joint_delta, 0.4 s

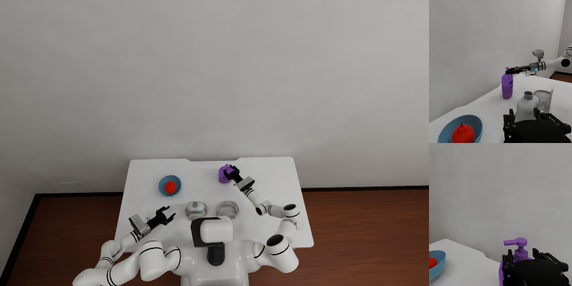R joints 39 92 9 58 -89 -46 -13, 521 -104 188, 83 52 -17, 53 -85 0, 47. L joints 20 -68 126 85 9 55 -40, 258 232 232, 62 -72 -31, -76 -64 -2, 47. Camera -105 20 1464, 54 -3 -84, -5 -100 1

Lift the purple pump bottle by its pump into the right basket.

R509509501485499504508453 L500500500500500500500502
